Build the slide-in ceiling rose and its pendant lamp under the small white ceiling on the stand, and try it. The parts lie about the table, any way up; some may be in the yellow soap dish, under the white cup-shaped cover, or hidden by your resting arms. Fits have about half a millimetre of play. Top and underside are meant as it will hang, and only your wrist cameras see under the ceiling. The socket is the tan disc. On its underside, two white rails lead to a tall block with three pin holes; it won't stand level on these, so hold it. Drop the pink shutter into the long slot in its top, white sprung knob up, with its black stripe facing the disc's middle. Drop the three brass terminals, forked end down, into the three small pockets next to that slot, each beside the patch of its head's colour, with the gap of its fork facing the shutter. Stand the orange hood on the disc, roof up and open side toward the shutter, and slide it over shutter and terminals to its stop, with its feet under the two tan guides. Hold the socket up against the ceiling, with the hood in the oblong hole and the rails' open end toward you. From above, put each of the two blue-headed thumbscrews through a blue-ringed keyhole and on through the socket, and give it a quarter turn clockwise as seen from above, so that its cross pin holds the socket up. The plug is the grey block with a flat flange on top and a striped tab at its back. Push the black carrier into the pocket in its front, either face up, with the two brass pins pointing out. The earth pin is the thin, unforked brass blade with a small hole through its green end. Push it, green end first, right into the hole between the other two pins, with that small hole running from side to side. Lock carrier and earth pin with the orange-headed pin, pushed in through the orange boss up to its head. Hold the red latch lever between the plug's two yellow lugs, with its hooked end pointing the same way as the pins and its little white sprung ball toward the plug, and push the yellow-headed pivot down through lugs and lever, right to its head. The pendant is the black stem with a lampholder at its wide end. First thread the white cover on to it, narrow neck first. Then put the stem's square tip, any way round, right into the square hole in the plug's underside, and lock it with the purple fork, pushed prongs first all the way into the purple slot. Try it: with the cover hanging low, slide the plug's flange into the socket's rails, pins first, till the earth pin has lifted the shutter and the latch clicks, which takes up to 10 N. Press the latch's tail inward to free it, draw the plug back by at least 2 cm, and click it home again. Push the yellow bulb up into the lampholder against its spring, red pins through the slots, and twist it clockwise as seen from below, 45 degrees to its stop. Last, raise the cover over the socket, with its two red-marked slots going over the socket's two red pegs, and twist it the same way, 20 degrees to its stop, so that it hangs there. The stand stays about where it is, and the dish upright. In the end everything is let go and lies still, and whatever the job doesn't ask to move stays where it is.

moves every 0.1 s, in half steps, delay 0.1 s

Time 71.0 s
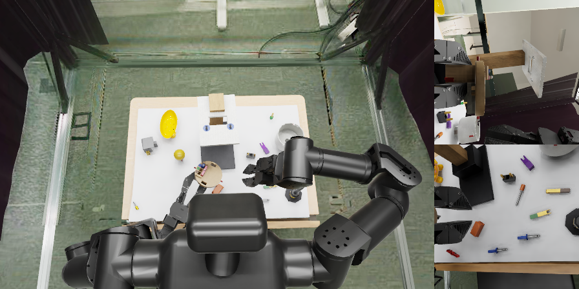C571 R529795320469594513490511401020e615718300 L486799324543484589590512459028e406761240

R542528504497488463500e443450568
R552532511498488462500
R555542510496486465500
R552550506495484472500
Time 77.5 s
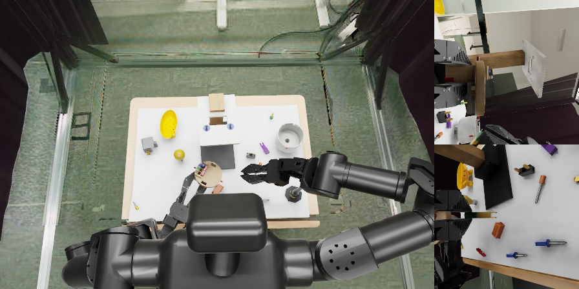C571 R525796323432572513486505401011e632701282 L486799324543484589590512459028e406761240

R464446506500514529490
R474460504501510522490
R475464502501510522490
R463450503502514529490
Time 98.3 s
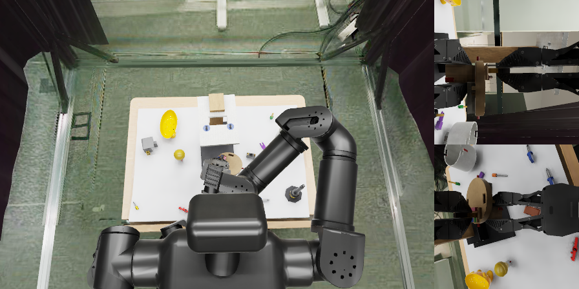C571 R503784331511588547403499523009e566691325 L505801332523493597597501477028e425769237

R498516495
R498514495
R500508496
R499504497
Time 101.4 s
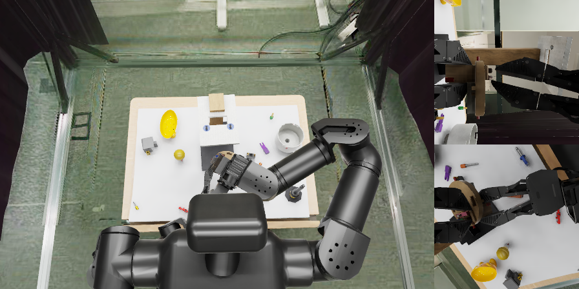C571 R503787329486593534415471545017e591705319 L501802335524493597597500476028e424769238

R505518494490514517500 L446508532
R507518494488514517500 L445498530500500500490
R503518493488516521500 L438492531499500497490
R506516496490516517500 L437494533
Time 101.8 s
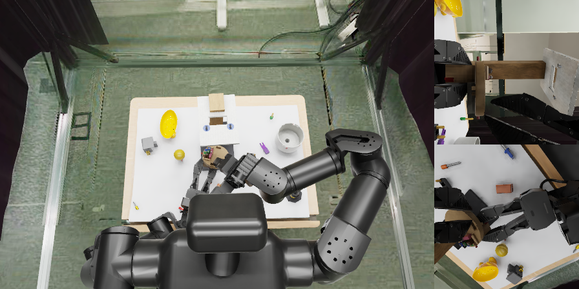C571 R504790328476593529425463555017e601713313 L490804341524495597597500476028e418767240

R507518490487516518500 L445486524504498502490
R505520489487520525500 L446482517506496501490
R510524487483524527500 L460488510
R509526484482524525500 L483500503
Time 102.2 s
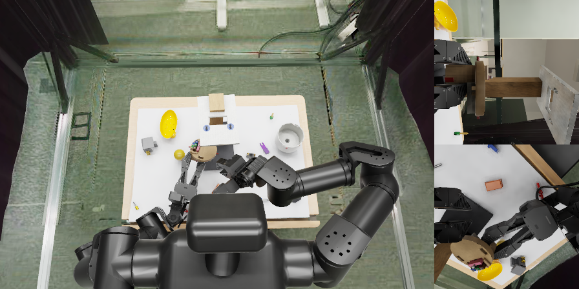C571 R504794327464590525439457567017e609720304 L480801346522492597598500478028e414765241

R509524484485526524500 L494504499
R508524482485526524500 L494504499
R510524478483526523500 L494502499
R510524478483528523500 L494502499
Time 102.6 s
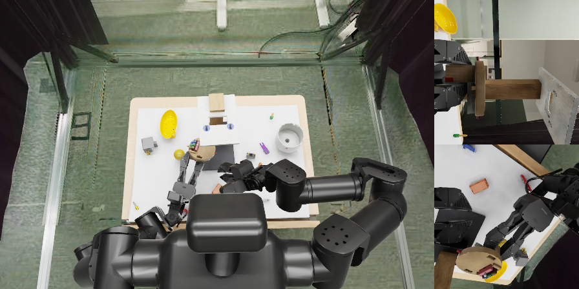C571 R505798324452585523461456581018e617726293 L480801346522492597598500478028e413765241

R511524476484528521500 L496502500
R512524475484528521500 L496502500
R510524474485530519500 L494502499
R512526475485530518500 L494502499
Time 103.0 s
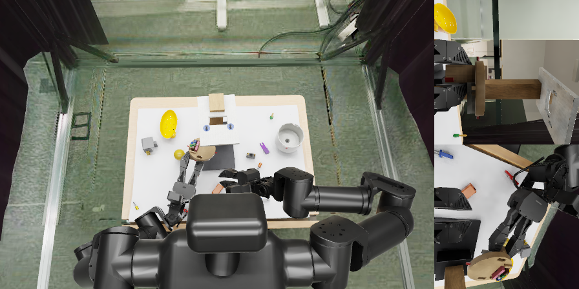C571 R506801319443578524485461591018e622729283 L480801346522492597598500478028e413765241

R507526470485530518500 L494502499
R511526472484532515500 L494504499
R509528471484532515500 L494504499
R507528475485532513500e504522453 L496502498
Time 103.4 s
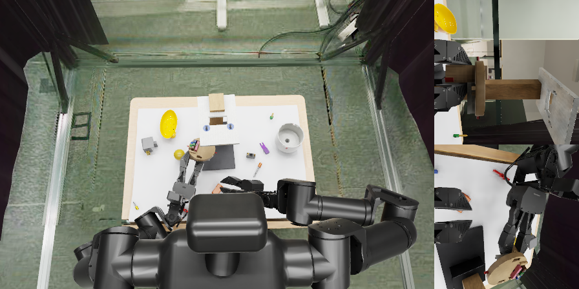C571 R507805314439573530510469595018e624732274 L479801346522492597598500478028e413765241

R509532475483532512500e498524455
R503530479483532514500
R502534486483532514500 L496502500
R501534492483532514500 L496502500
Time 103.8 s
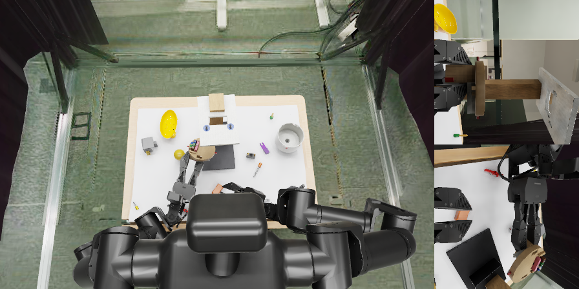C571 R508811311440571537535482592018e624736267 L479801346522492597598500478028e413765241

R501538498481530513500
R500540504479528512500
R499526506488516508500
R497522507495506502500
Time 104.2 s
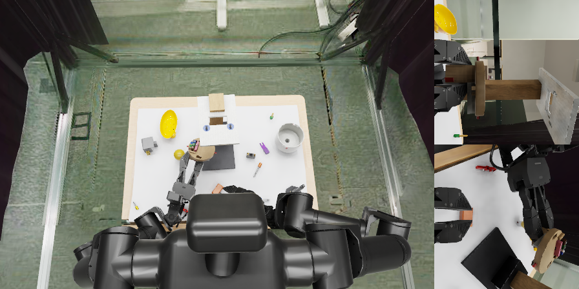C571 R508817310441570539553497585018e622740262 L479801346522492597598500478028e413765241

R495522506497504501500
R493520506
R494518504
R494516504497502501500
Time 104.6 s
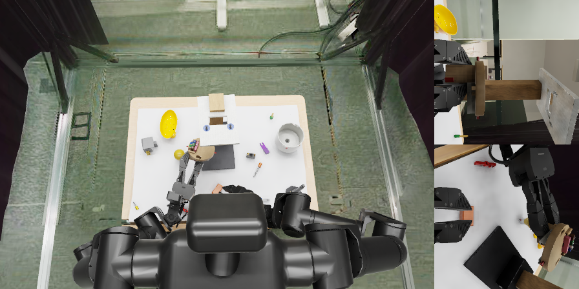C571 R507821312441570540555499583018e620743262 L479801346522492597598500478028e413765241

R495516502
R494514504
R496514505
R497508501
